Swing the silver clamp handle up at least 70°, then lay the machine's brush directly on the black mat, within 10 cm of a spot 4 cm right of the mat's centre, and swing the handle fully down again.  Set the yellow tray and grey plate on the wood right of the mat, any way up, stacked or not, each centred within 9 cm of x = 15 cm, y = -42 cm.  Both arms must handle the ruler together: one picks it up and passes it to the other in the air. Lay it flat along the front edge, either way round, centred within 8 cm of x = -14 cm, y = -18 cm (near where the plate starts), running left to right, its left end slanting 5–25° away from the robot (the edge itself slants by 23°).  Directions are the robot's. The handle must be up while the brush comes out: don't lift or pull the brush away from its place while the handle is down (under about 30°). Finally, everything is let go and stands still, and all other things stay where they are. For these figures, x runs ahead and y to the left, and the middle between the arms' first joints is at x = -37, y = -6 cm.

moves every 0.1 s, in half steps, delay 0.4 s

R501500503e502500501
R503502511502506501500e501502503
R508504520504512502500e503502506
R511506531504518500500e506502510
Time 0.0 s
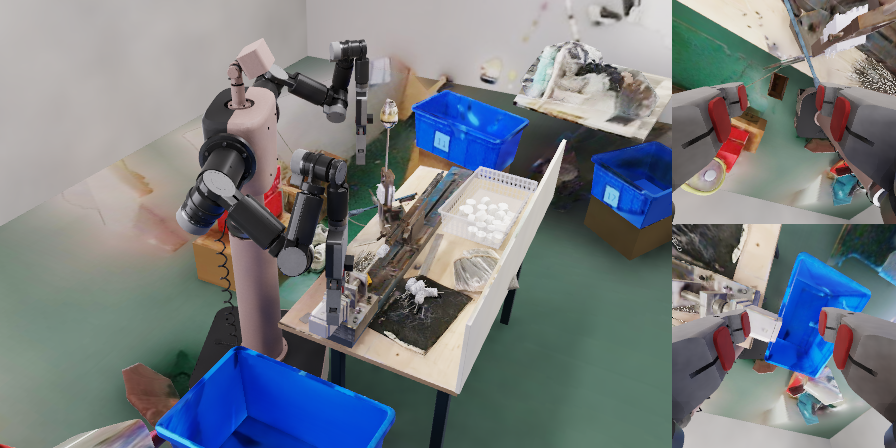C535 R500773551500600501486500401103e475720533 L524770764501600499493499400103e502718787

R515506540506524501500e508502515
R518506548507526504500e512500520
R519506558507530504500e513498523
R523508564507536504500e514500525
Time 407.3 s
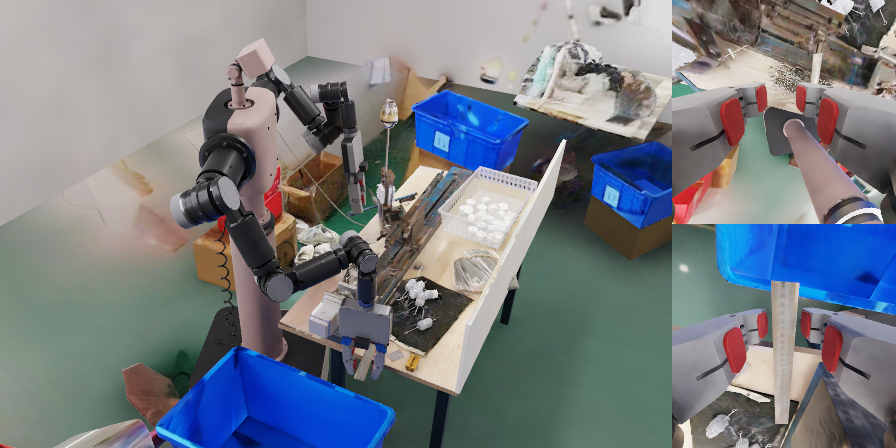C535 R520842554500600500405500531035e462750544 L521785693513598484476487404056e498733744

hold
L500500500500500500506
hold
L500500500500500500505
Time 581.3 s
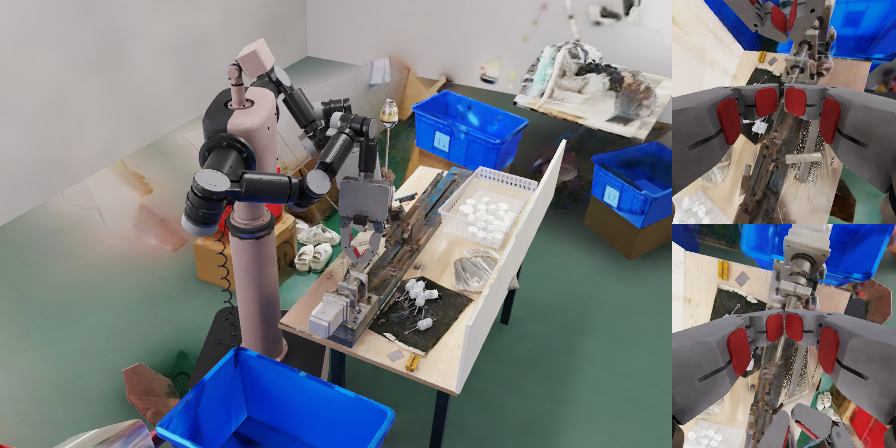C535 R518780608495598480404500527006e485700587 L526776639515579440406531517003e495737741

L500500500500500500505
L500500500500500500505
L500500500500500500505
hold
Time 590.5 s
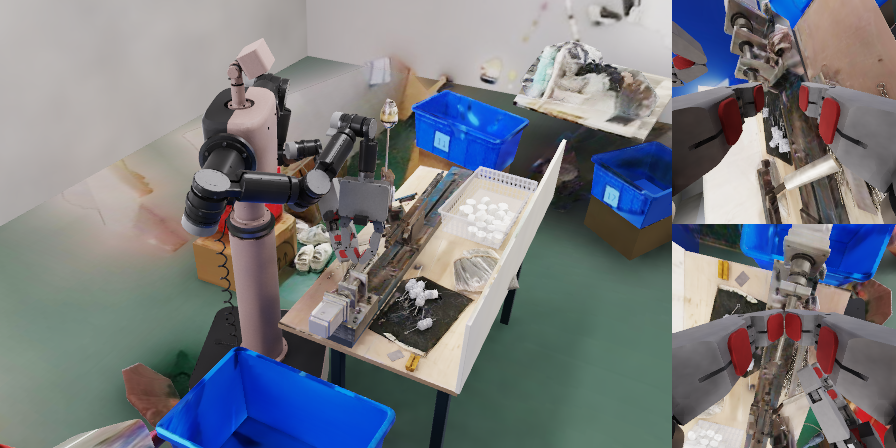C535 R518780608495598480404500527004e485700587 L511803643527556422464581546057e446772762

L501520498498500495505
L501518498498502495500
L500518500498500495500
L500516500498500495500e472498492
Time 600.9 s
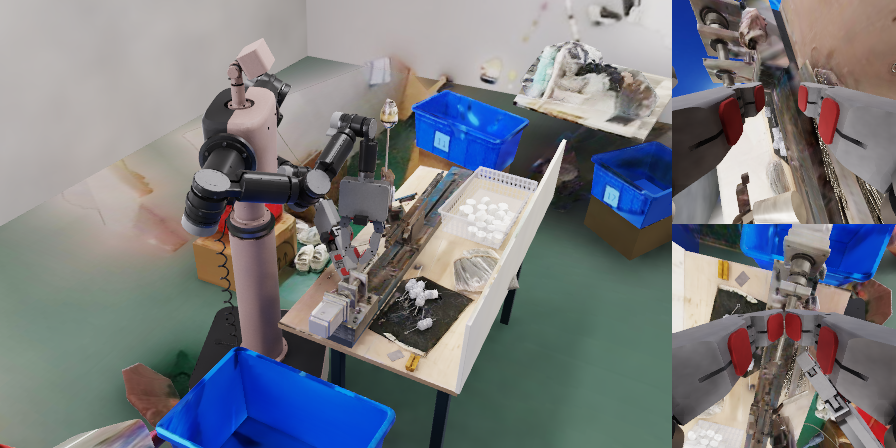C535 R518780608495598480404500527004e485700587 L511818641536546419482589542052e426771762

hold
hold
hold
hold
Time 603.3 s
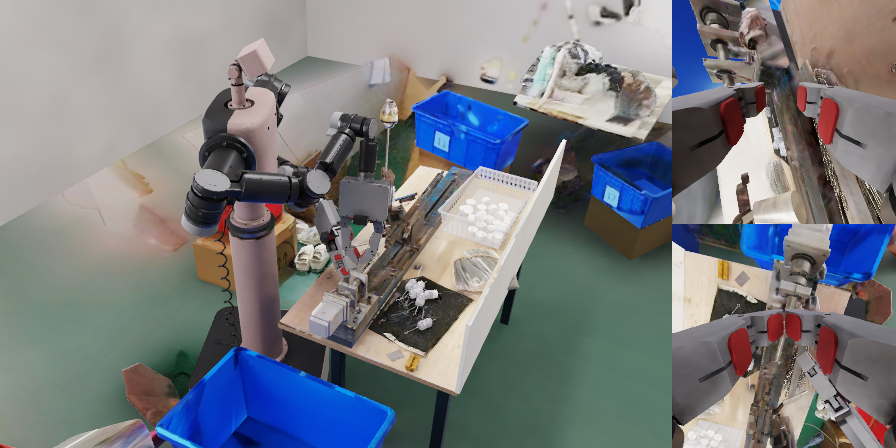C535 R518780608495598480404500527004e485700587 L511818641536546419482589542059e426771762

hold
hold
hold
L500500500500500500506
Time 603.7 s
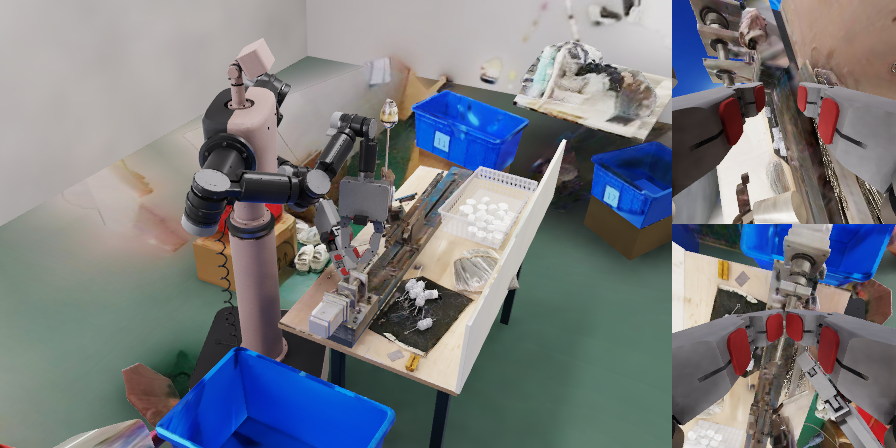C535 R518780608495598480404500527006e485700587 L511818641536546419482589542057e426771762

hold
L500500500500500500506
hold
hold
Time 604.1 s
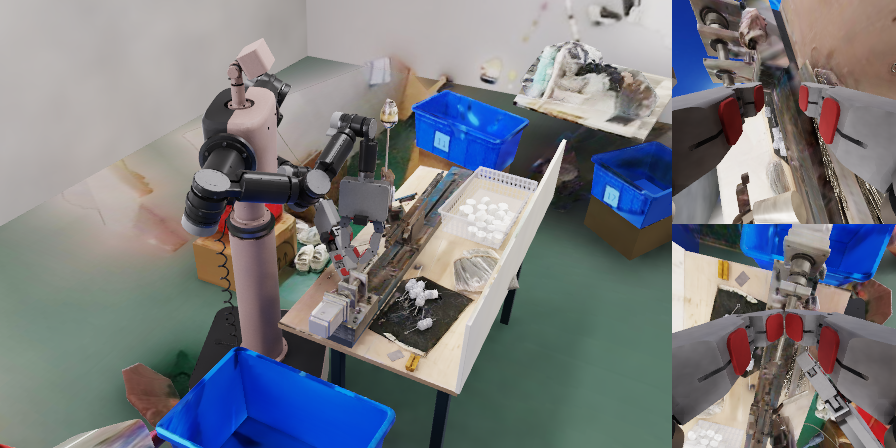C535 R518780608495598480404500527006e485700587 L511818641536546419482589542052e426771762

hold
hold
L500502500500500500505
hold
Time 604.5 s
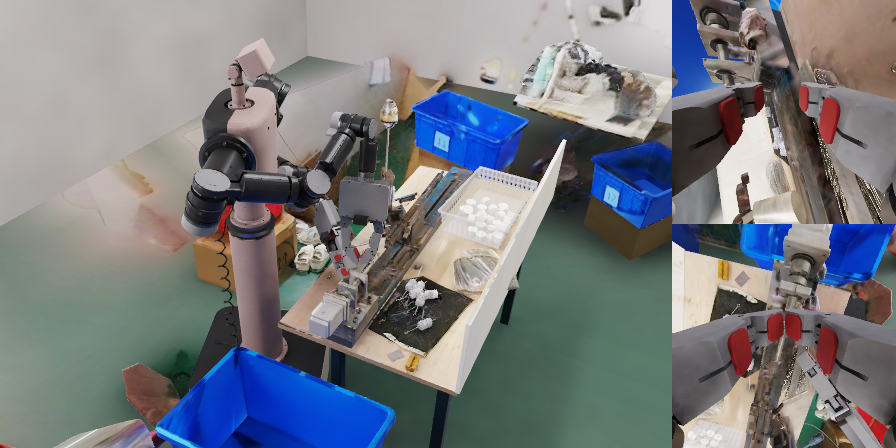C535 R518780608495598480404500527004e485700587 L511818641536546419482589542056e426771762

L500500500500500500505
hold
hold
hold
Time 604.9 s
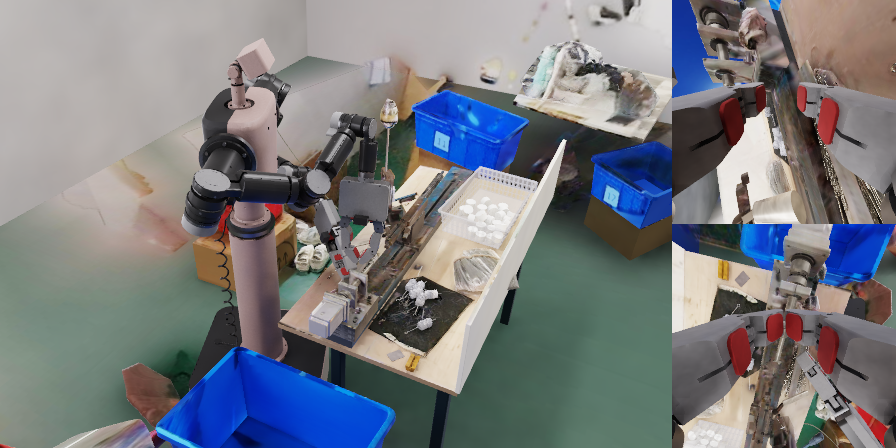C535 R518780608495598480404500527006e485700587 L511818641536546419482589542059e426771762

hold
L500500500500500500506
hold
hold
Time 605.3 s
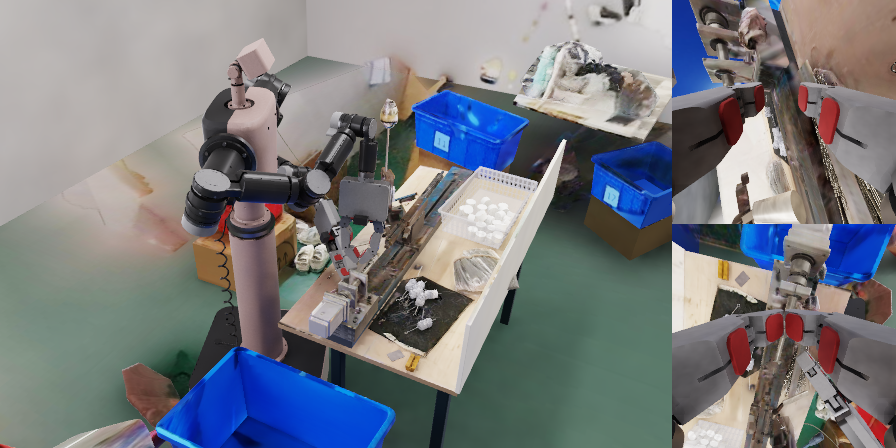C535 R518780608495598480404500527006e485700587 L511818641536546419482589542053e426771762

hold
hold
hold
hold
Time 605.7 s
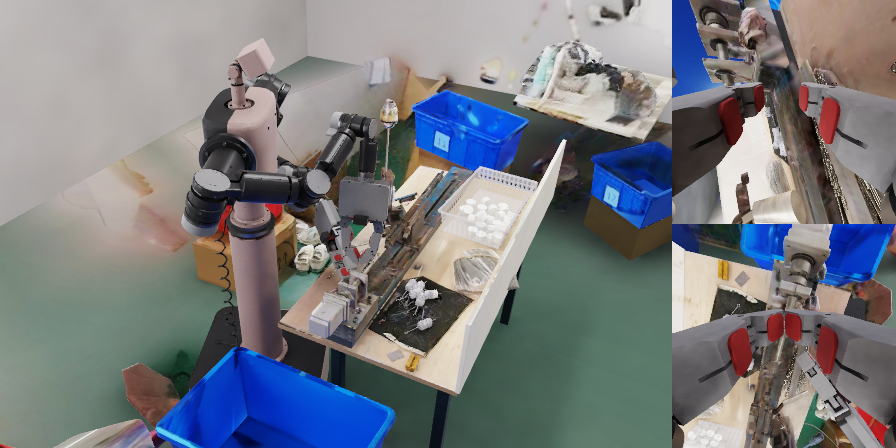C535 R518780608495598480404500527004e485700587 L511818641536546419482589542054e426771762

L500500500500500500507
hold
hold
hold
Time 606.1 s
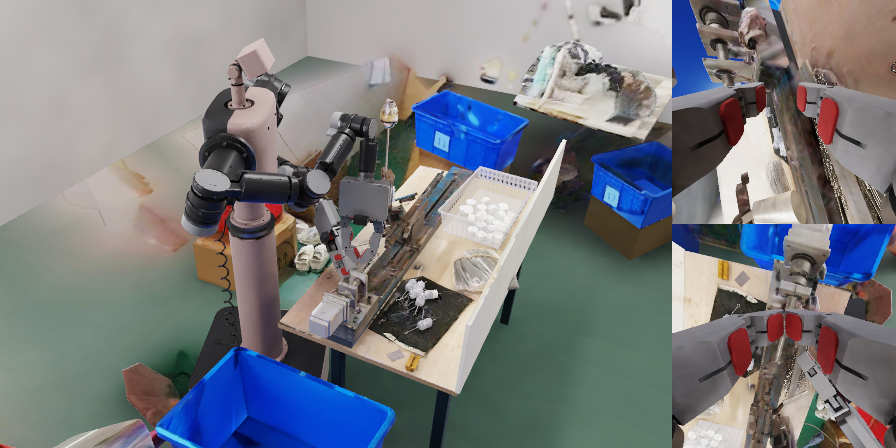C535 R518780608495598480404500527005e485700587 L511818641536546419482589542058e426771762

hold
L500500500500500500505
hold
L494500511500498500505
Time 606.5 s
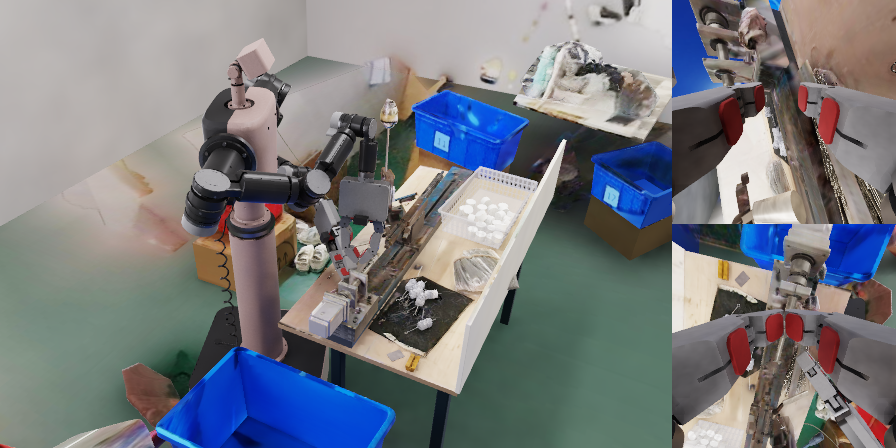C535 R518780608495598480404500527006e485700587 L511818641536546419482589542055e426771762

L487500520
L483502523498498499500
L485502524498496499500
L482504525
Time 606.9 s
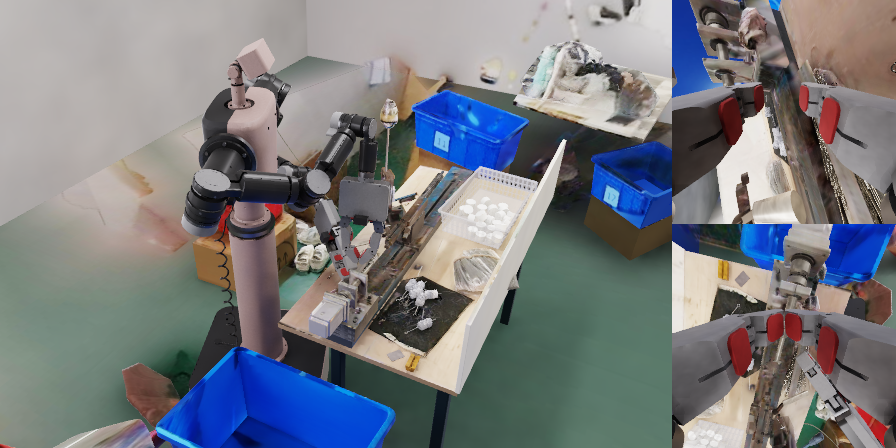C535 R518780608495598480404500527005e485700587 L511818641537546419481589542053e424771763

L482502525499498502506
L482502525499496502500
L485502524498496499505
L489502512
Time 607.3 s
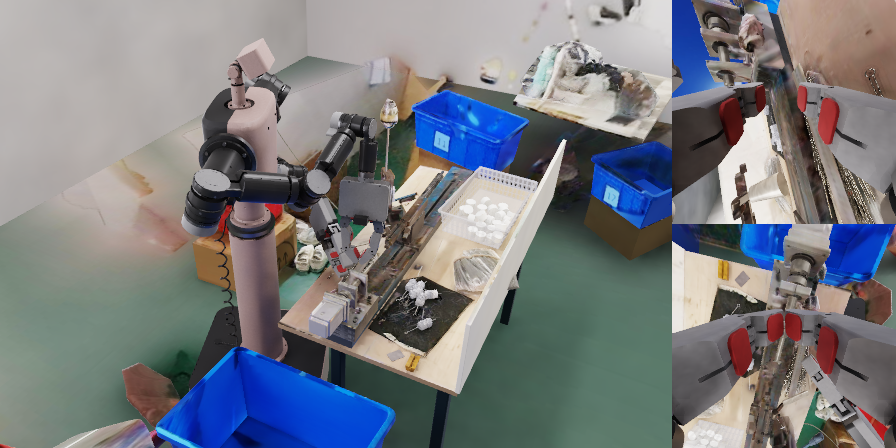C535 R518780608495598480404500527005e485700587 L507818646538545419481589540058e419770766

L492504516
L491502522500498500500
L486502527500496500500
L484502526
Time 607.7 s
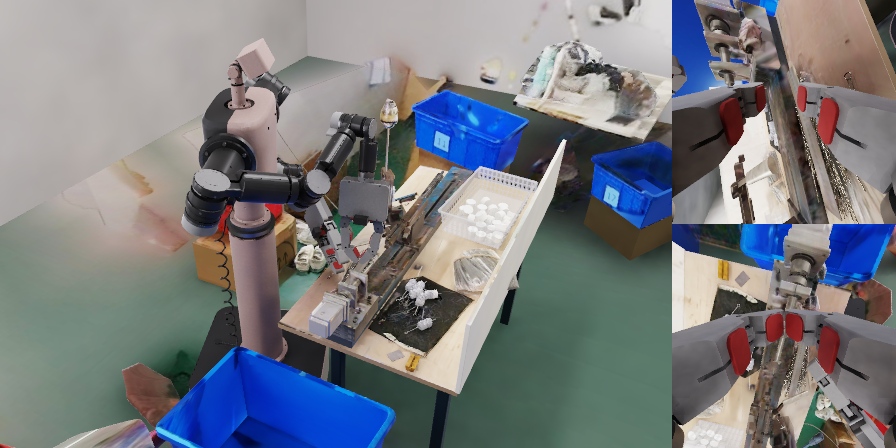C535 R518780608495598480404500527006e485700587 L505819651540544420480590539059e414768770

L486504527500496500500
L488504527498496499506
L486504527e486488531
L487504525499496502500
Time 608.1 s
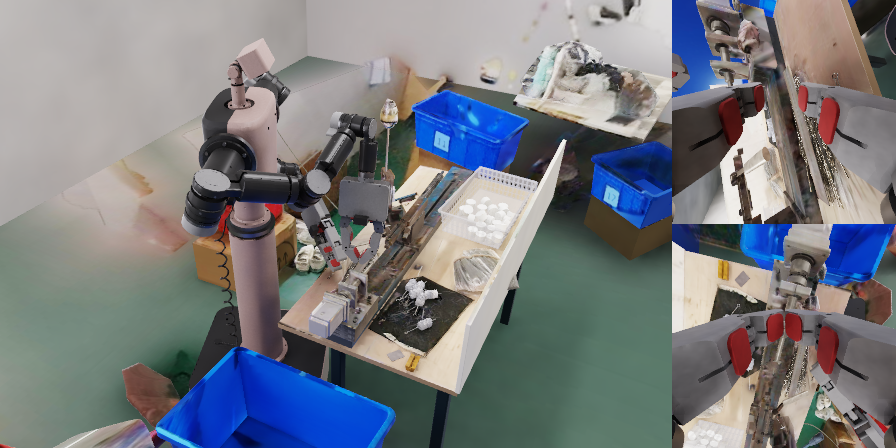C535 R518780608495598480404500527005e485700587 L502819656542544420480590539053e410766774

L496504525500494500500
L502504526498494499500e488488519
L506504528498492499500e491490520
L503506529498492499500
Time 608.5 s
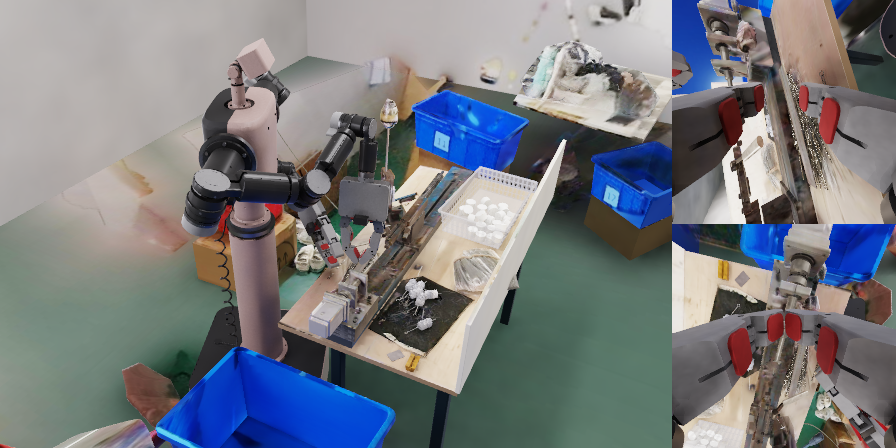C535 R518780608495598480404500527004e485700587 L500820661544543421479590537054e407763778

L504506527498494499500
L506508528500494500500
L506506528500492500500
L505504525498492499500
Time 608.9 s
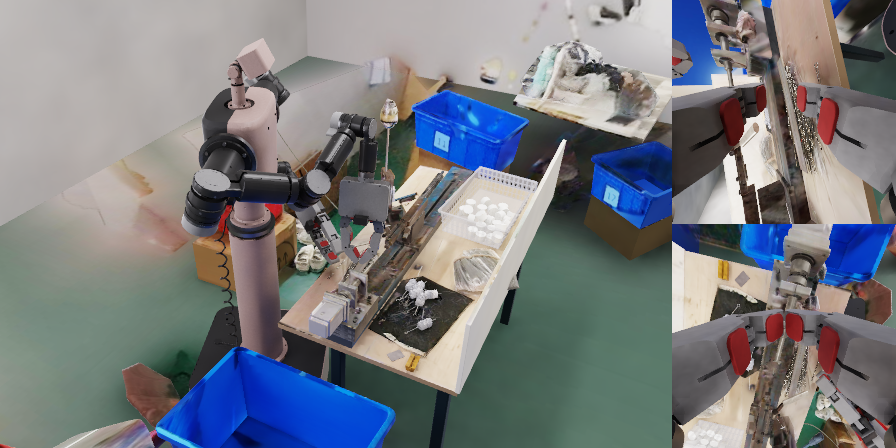C535 R518780608495598480404500527006e485700587 L501820667549541423478591535058e403761781

L506504523498494499496
L508506520498494499500
L509504518
L507504517500496500500
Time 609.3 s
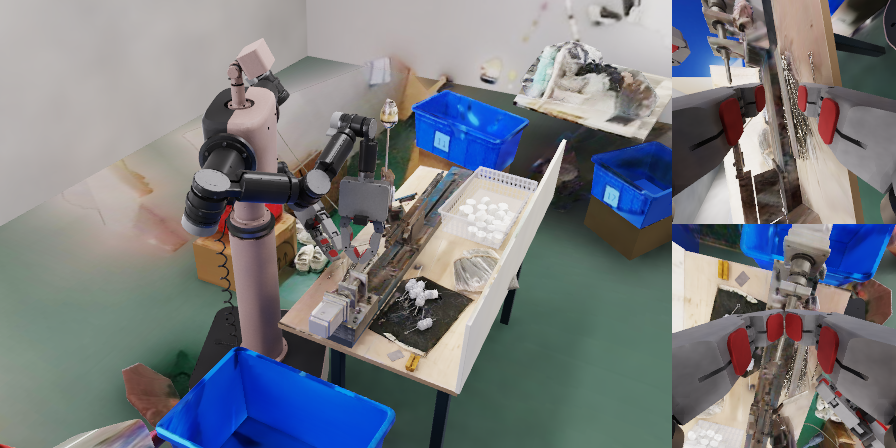C535 R518780608495598480404500527005e485700587 L502821672553540425477592533055e401759782

L508504515
L507504513500496500500
L508502511500496500506
L506500510498496499500
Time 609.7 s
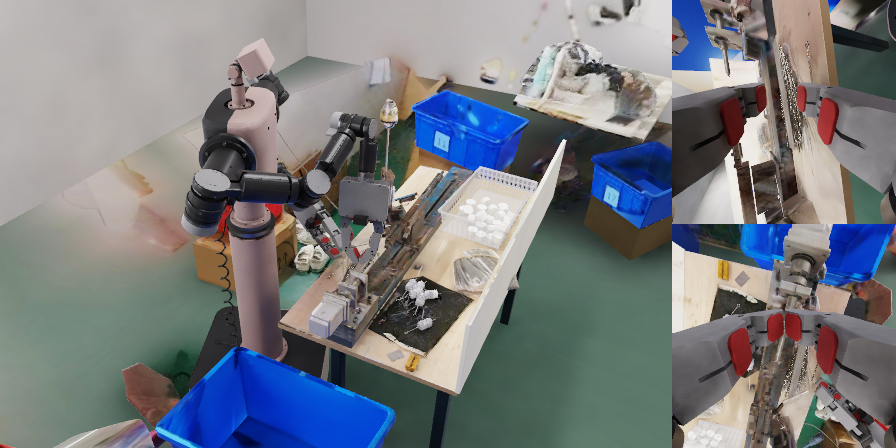C535 R518780608495598480404500527004e485700587 L504822676556539427476592532052e400757783

L504502509
L504504509500496500500
L505502507
L503502506499498502506
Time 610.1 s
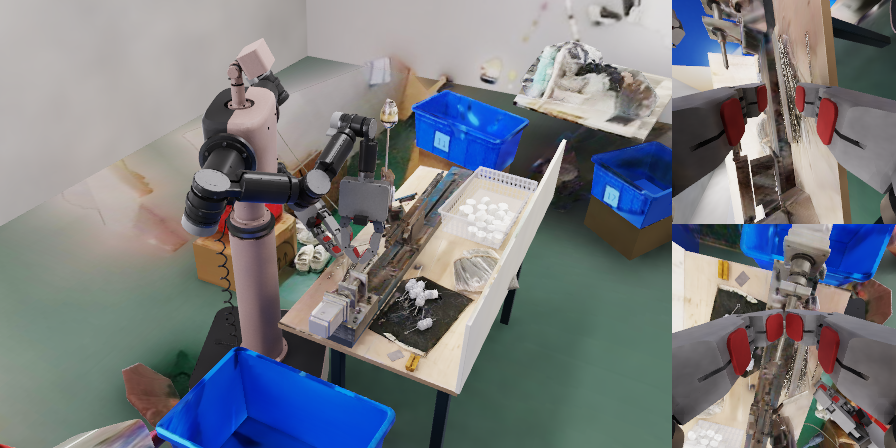C535 R518780608495598480404500527006e485700587 L505822679558539428476592530052e399757783

L503502506
L502500505
L502500505498498499500
L502500505
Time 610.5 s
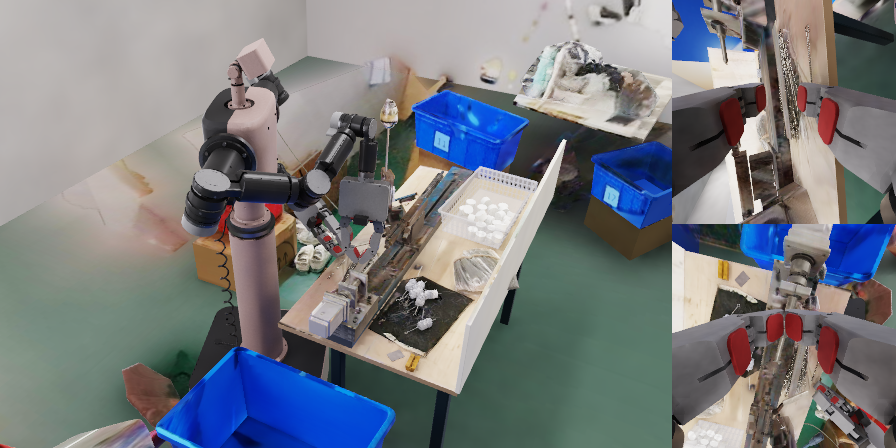C535 R518780608495598480404500527005e485700587 L506823680559539429475592530046e398756783

L502502505500498500506
L503502504
L503502504
L503500504
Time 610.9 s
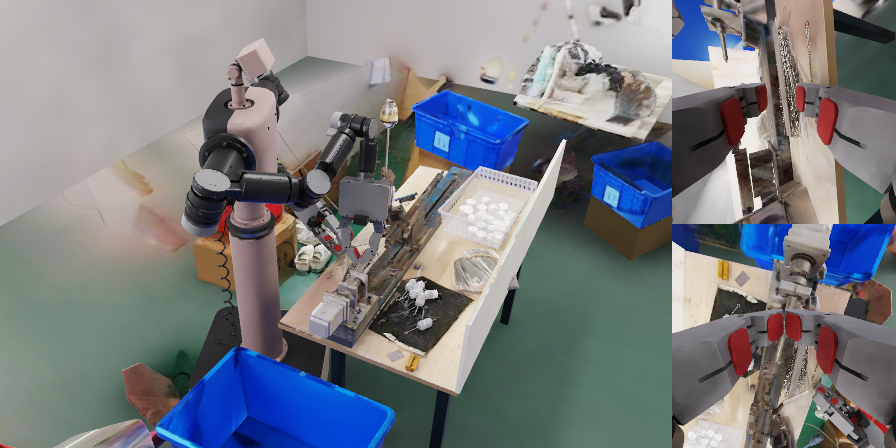C535 R518780608495598480404500527004e485700587 L507822681560538429476593529052e398756783

L503500504
L503502504500498500500
L502502505
L502500505500498500505
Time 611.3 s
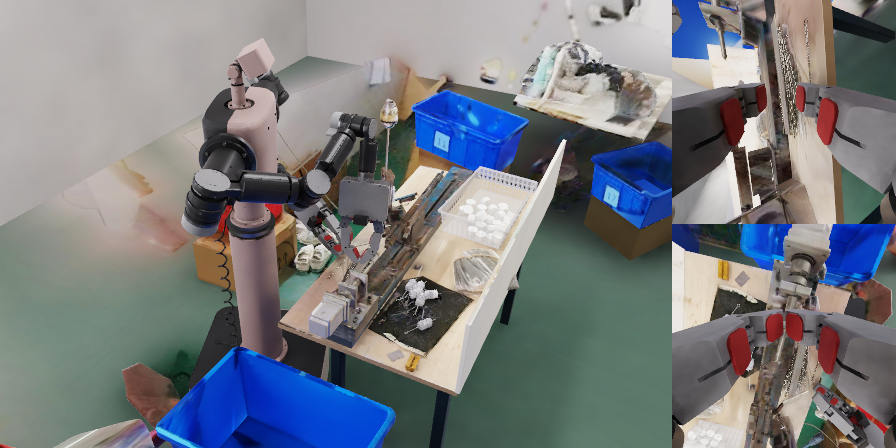C535 R518780608495598480404500527006e485700587 L507823682560538430475592529050e398756783

L503500504
hold
hold
hold
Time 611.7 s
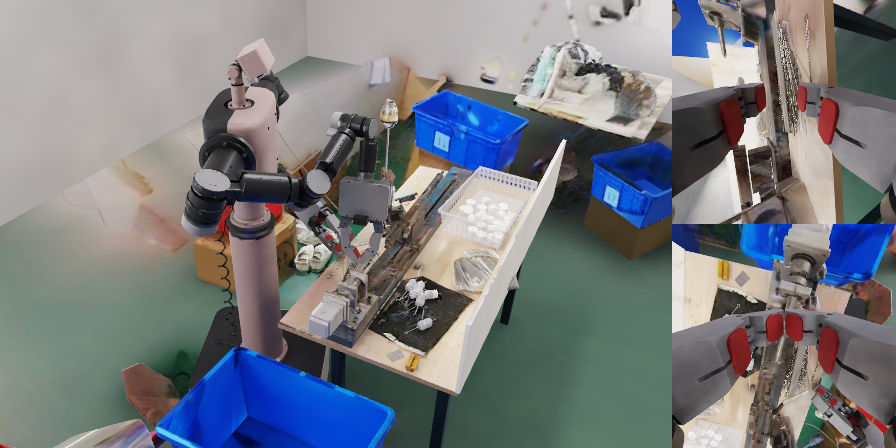C535 R518780608495598480404500527006e485700587 L507823683561538431475592529048e398756783

L500500500500500500506
hold
hold
hold
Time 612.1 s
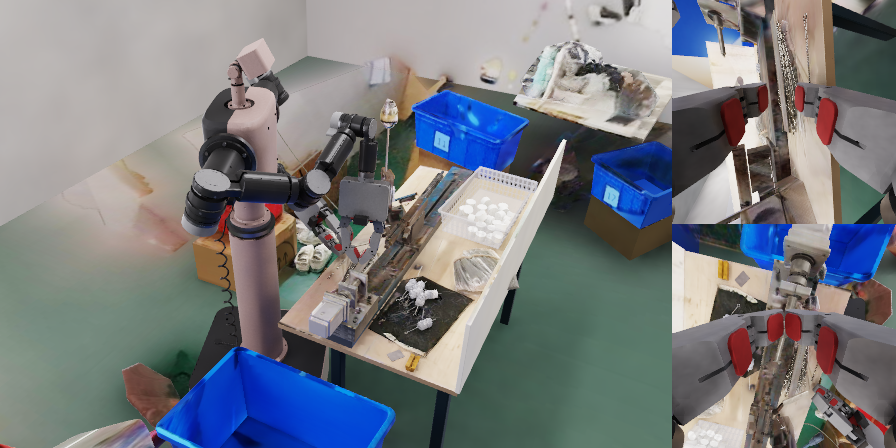C535 R518780608495598480404500527004e485700587 L508823683561538431475592529053e398756783

hold
L500500500500500500507
hold
hold
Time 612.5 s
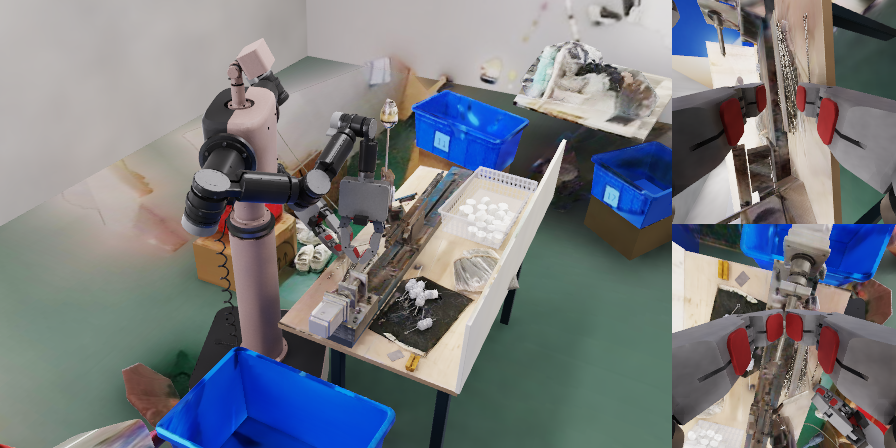C535 R518780608495598480404500527006e485700587 L508823683561538431475592529046e398756783

hold
hold
L500500500500500500507
hold
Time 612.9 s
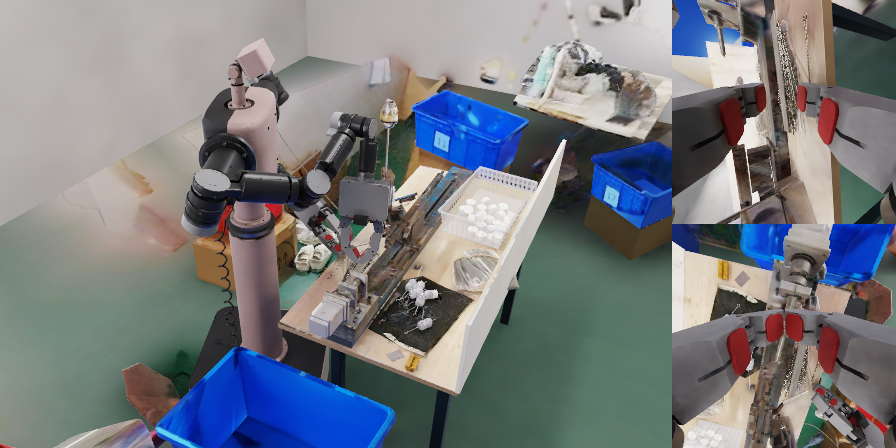C535 R518780608495598480404500527006e485700587 L508823683561538431475592529051e398756783

hold
hold
hold
L500500500500500500507
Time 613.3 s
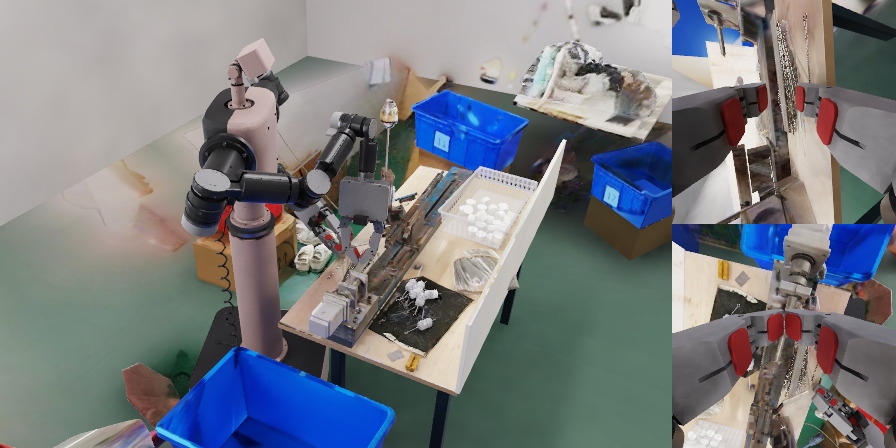C535 R518780608495598480404500527004e485700587 L508823683561538431475592529052e398756783

hold
hold
hold
hold
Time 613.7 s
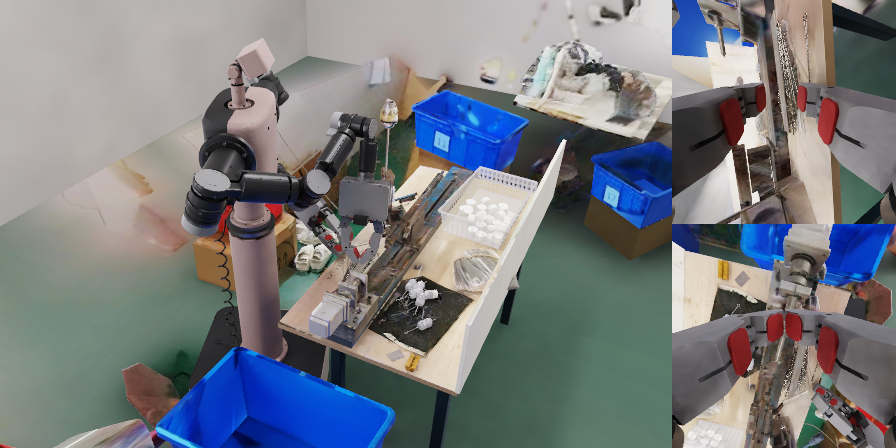C535 R518780608495598480404500527005e485700587 L508823683561538431475592529047e398756783

L500500500500500500506
hold
hold
hold
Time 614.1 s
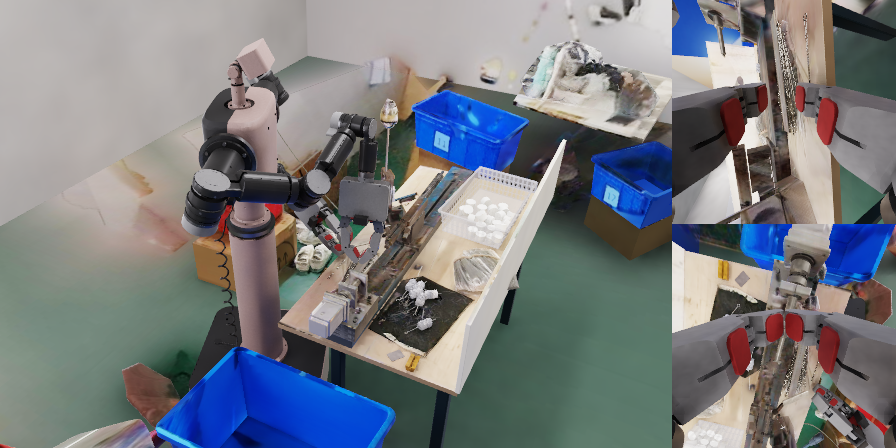C535 R518780608495598480404500527006e485700587 L508823683561538431475592529053e398756783

hold
L500500500500500500505
hold
L500500500500500500505
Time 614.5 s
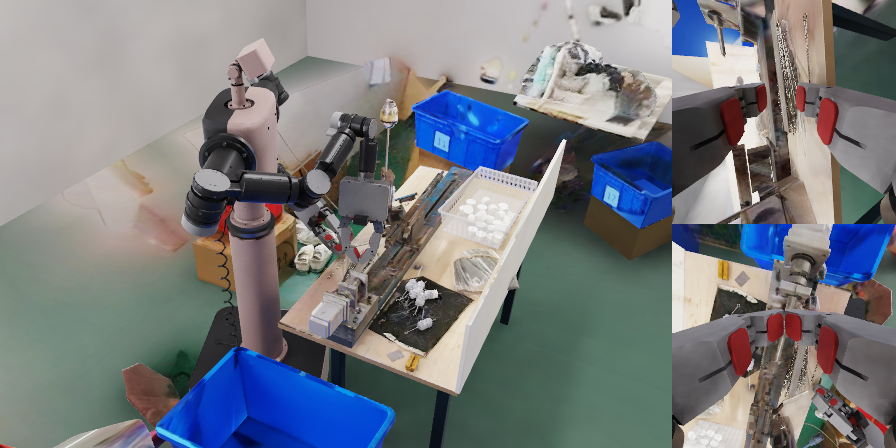C535 R518780608495598480404500527004e485700587 L508823683561538431475592529049e398756783

hold
hold
hold
hold
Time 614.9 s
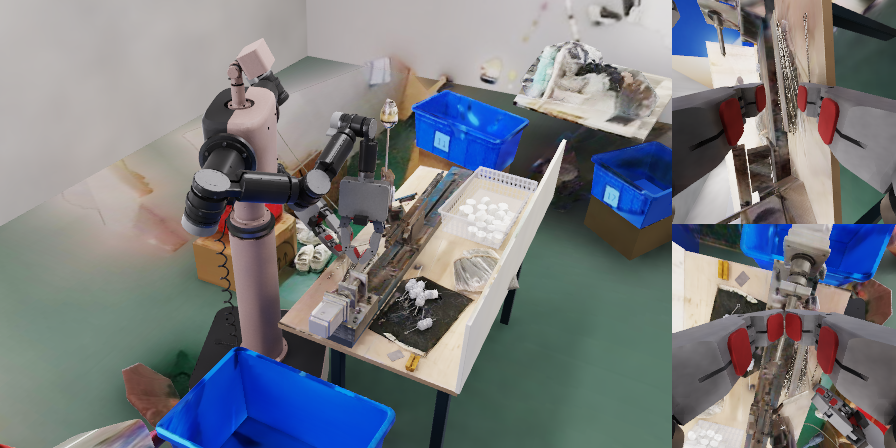C535 R518780608495598480404500527005e485700587 L508823683561538431475592529048e398756783

L500500500500500500507
hold
hold
hold
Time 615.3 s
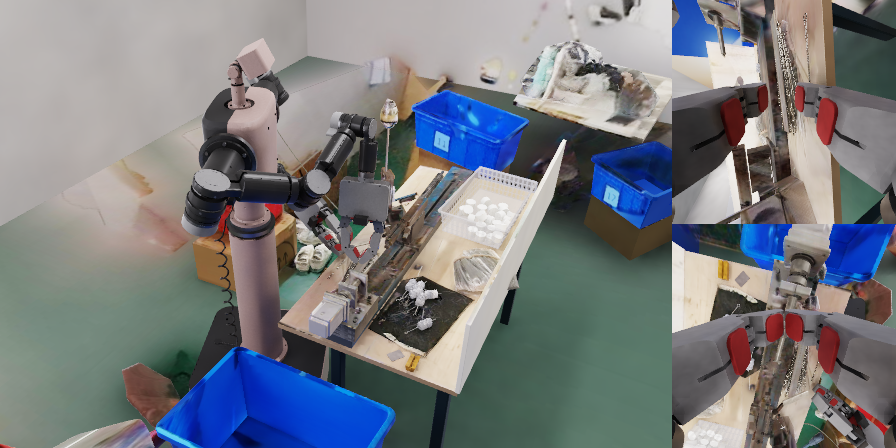C535 R518780608495598480404500527006e485700587 L508823683561538431475592529053e398756783

hold
L500500500500500500506
hold
hold
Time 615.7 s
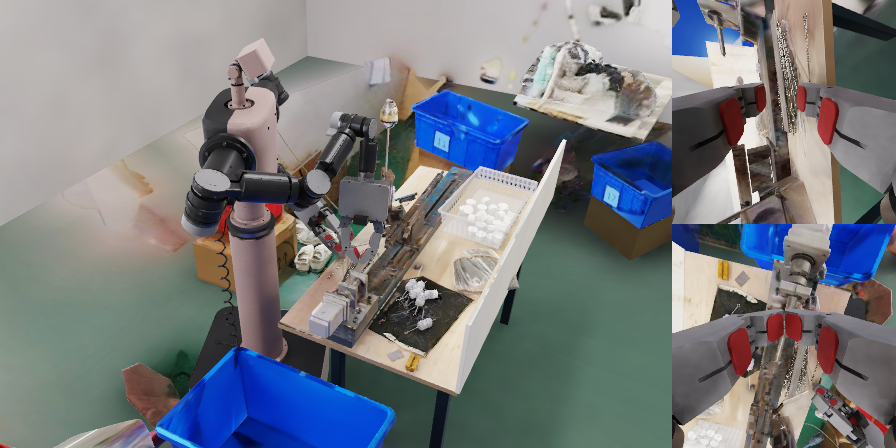C535 R518780608495598480404500527005e485700587 L508823683561538431475592529046e398756783

hold
hold
L500500500500500500507
hold
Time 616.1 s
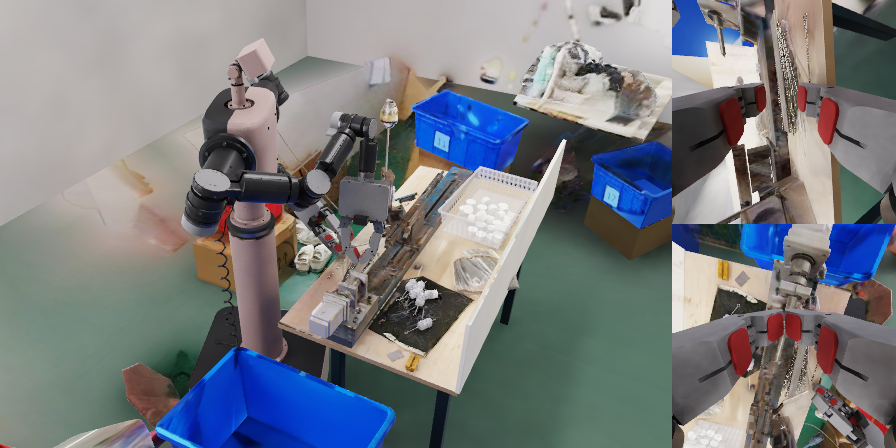C535 R518780608495598480404500527005e485700587 L508823683561538431475592529051e398756783

hold
hold
hold
L500500500498500499505
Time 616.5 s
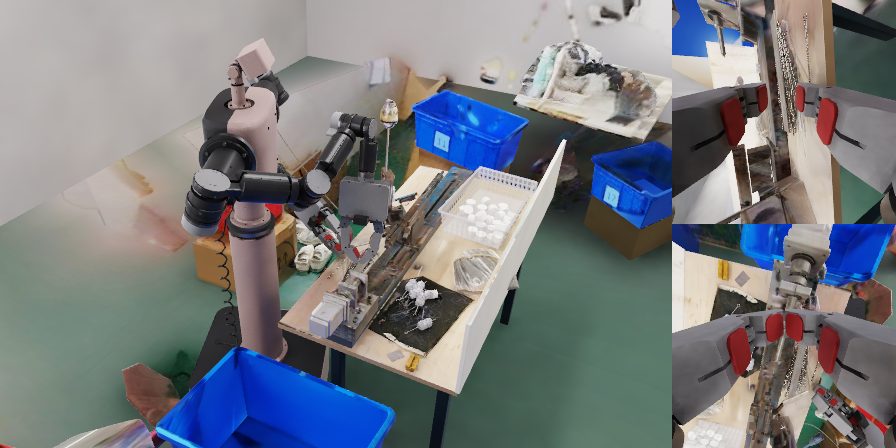C535 R518780608495598480404500527006e485700587 L508823683561538431475592529053e398756783

hold
L500500500500500500505
hold
hold
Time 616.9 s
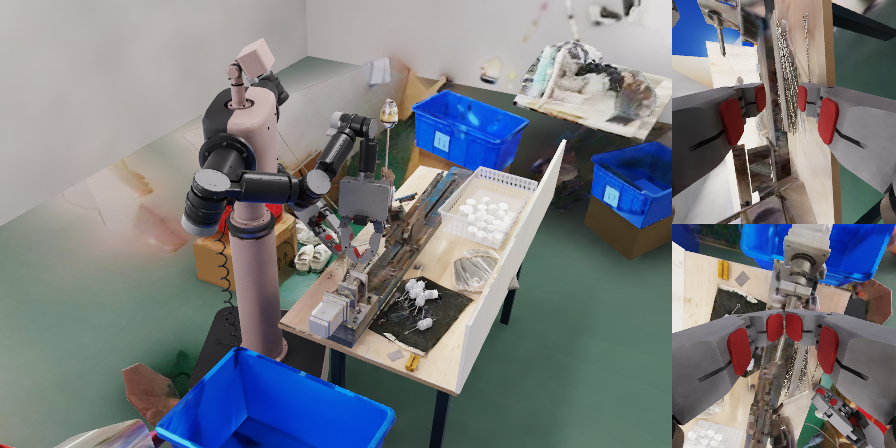C535 R518780608495598480404500527005e485700587 L508823683561538431475593528046e398756783

hold
hold
L500500500500500500506
hold
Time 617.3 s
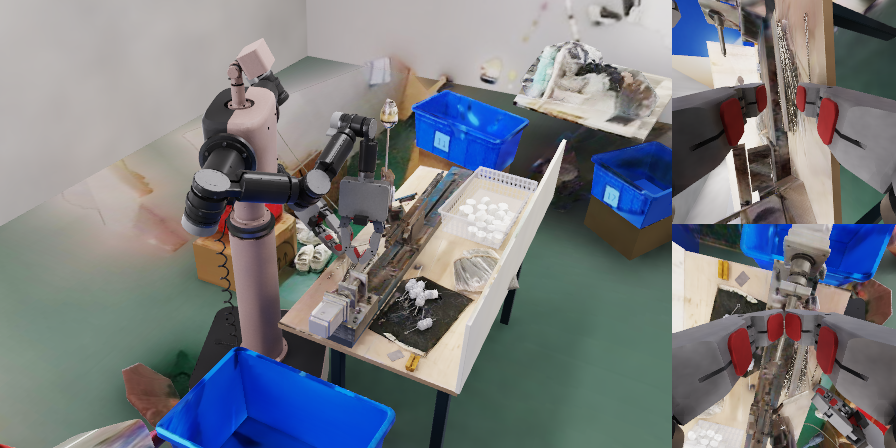C535 R518780608495598480404500527004e485700587 L508823684561538431475593528052e398756783

hold
hold
hold
L500500500500500500507
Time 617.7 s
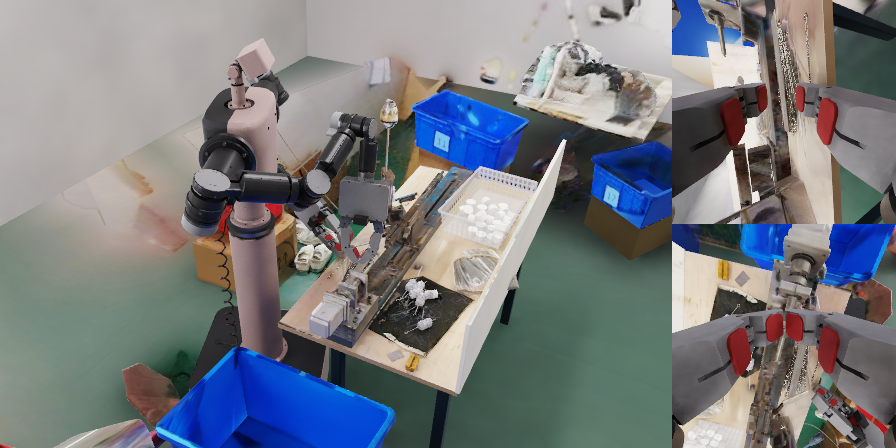C535 R518780608495598480404500527006e485700587 L508823684561538431475593528052e398756783

hold
hold
hold
hold
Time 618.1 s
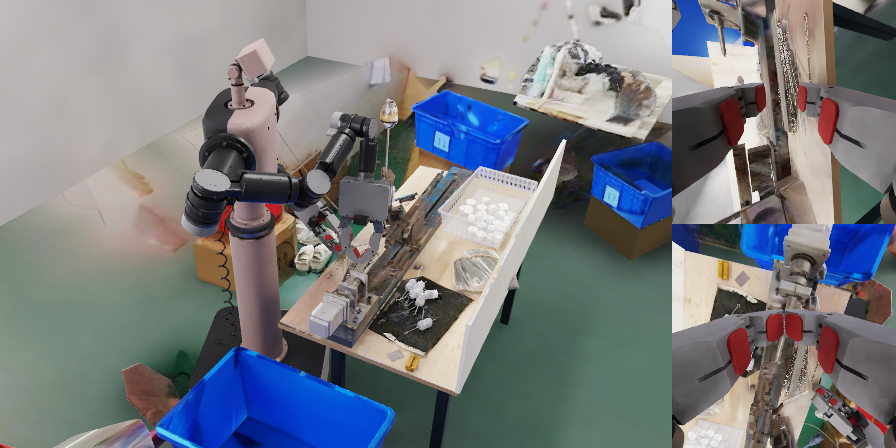C535 R518780608495598480404500527006e485700587 L508823684561538431475593528047e398756783

L500500500500500500506
hold
hold
hold
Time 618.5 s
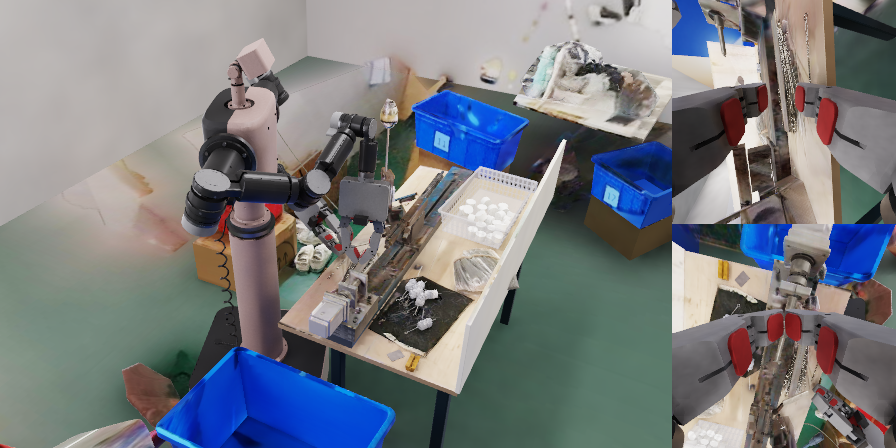C535 R518780608495598480404500527004e485700587 L508823684561538431475593528053e398756783

hold
L500500500500500500507
hold
hold
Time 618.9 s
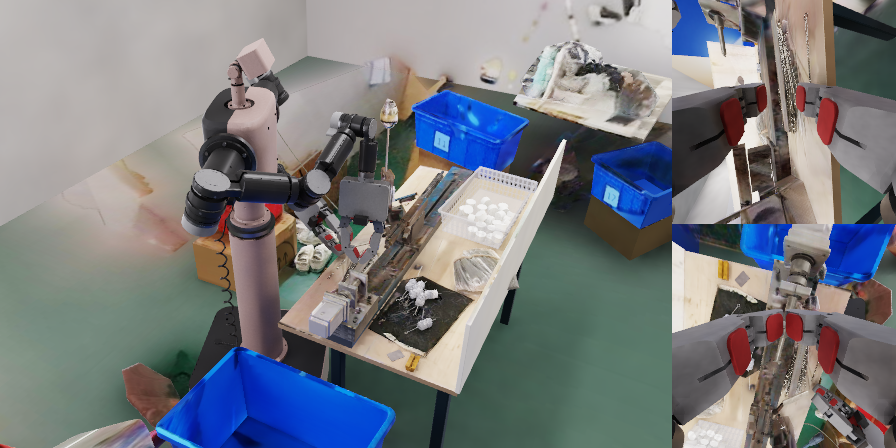C535 R518780608495598480404500527006e485700587 L508823684561538431475593528047e398756783

hold
hold
L500500500500500500506
hold
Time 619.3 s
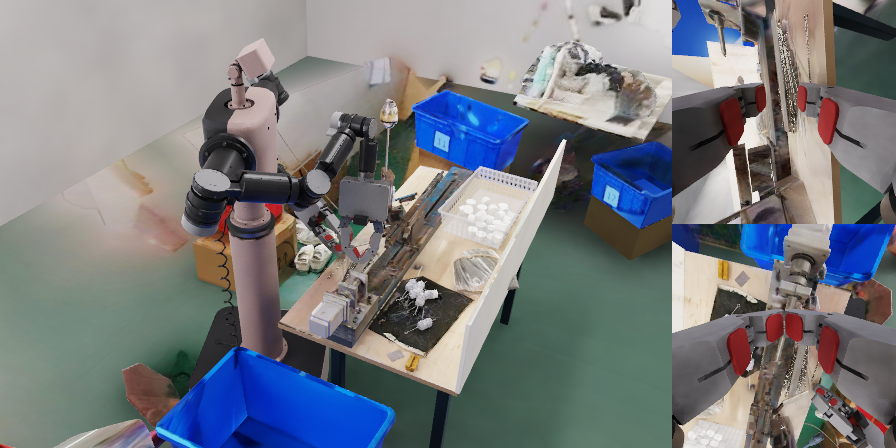C535 R518780608495598480404500527006e485700587 L508823684561538431475593528051e398756783

hold
hold
hold
L500500500500500500505
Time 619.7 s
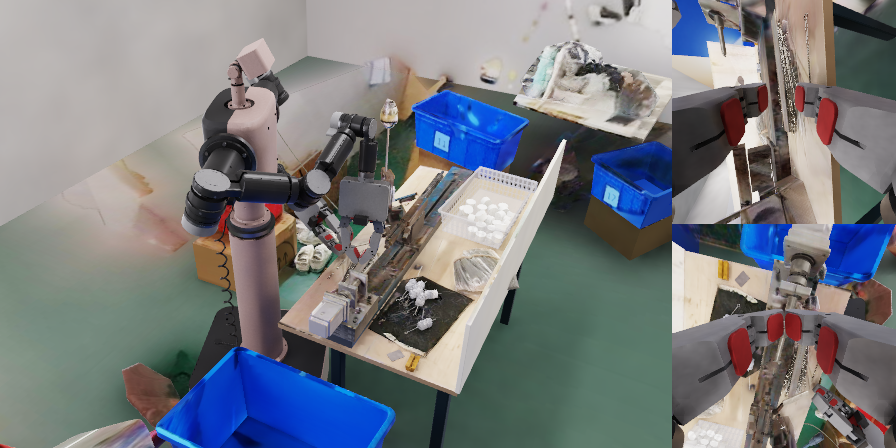C535 R518780608495598480404500527004e485700587 L508823684561538431475593528053e398756783

hold
L500500500500500500506
hold
hold
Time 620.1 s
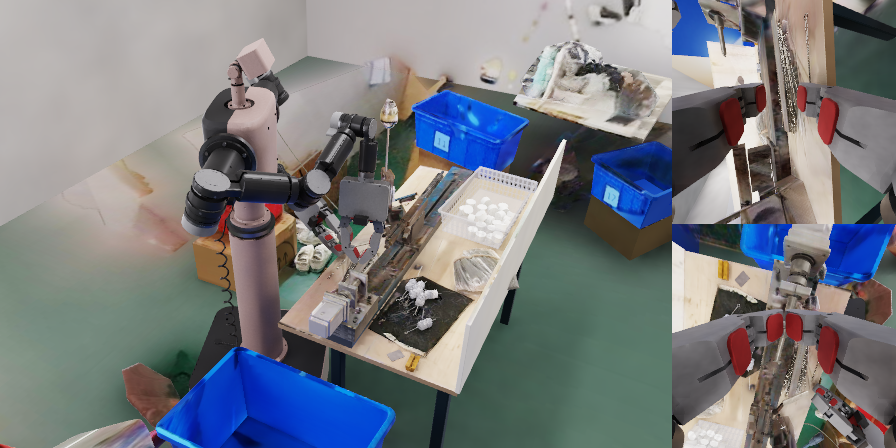C535 R518780608495598480404500527006e485700587 L508823684561538431475593528046e398756783

hold
hold
L500500500500500500506
hold
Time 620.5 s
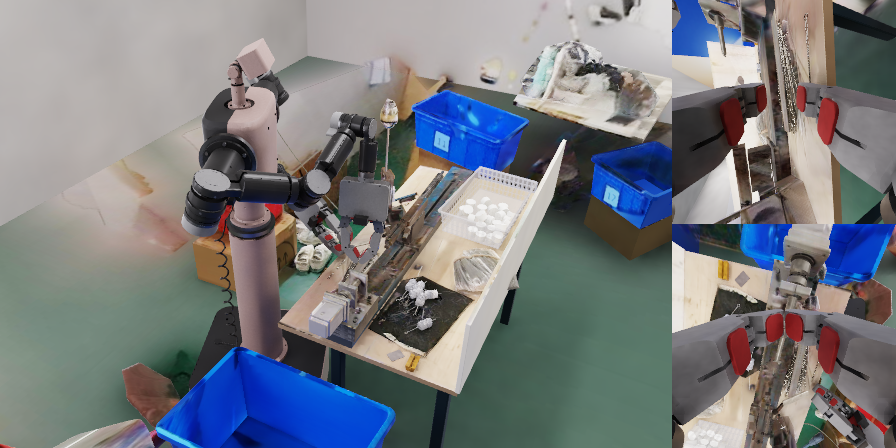C535 R518780608495598480404500527006e485700587 L508823684561538431475593528053e398756783

hold
hold
hold
L500500500500500500506
